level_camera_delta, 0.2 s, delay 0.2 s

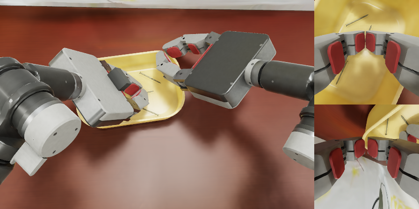R 40 712 322, -55 71 44, -63 0 -78, 9. L -20 756 241, 38 89 25, 55 0 -83, 10. Camera 769, 3 96 27, 100 -3 0

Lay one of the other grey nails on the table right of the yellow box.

R500500500500500500500 L496501499500498500499
